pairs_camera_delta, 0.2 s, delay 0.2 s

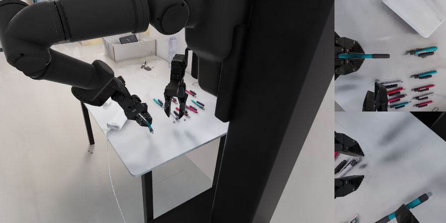R 27 16 1039, -4 84 54, -97 -16 19, 44. L -83 45 967, 36 49 80, 83 -55 -4, 11. Camera 617, 1 -84 -54

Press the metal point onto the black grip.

R: position x=+5 y=+3 z=+1 rotation rx=+0.0 ry=+1.4 rz=-0.3 grip=+1 | L: position x=+0 y=+0 z=+0 rotation rx=+0.1 ry=+0.0 rz=-0.1 grip=-11
